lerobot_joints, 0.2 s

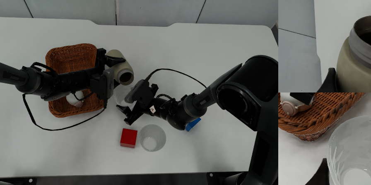R joints 40 119 -35 -8 -47 -5, 294 -11 59, 50 67 -56, 80 -60 0, 78. L joints -25 115 -44 44 -51 48, 354 12 143, 48 -81 -34, -50 6 -86, 66. Camera -18 3 701, 46 -8 -88, -3 -100 7
{"right_j1.pos": 40.2, "right_j2.pos": 119.2, "right_j3.pos": -34.8, "right_j4.pos": -8.5, "right_j5.pos": -46.8, "right_j6.pos": -4.9, "right_grip.pos": 78, "left_j1.pos": -25.2, "left_j2.pos": 115.2, "left_j3.pos": -43.7, "left_j4.pos": 44.5, "left_j5.pos": -50.6, "left_j6.pos": 48.4, "left_grip.pos": 66}

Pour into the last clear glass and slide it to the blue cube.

{"right_j1.pos": 40.2, "right_j2.pos": 119.2, "right_j3.pos": -34.8, "right_j4.pos": -8.5, "right_j5.pos": -46.8, "right_j6.pos": -4.9, "right_grip.pos": 37, "left_j1.pos": -24.4, "left_j2.pos": 115.4, "left_j3.pos": -45.3, "left_j4.pos": 49.1, "left_j5.pos": -49.9, "left_j6.pos": 34.1, "left_grip.pos": 25}
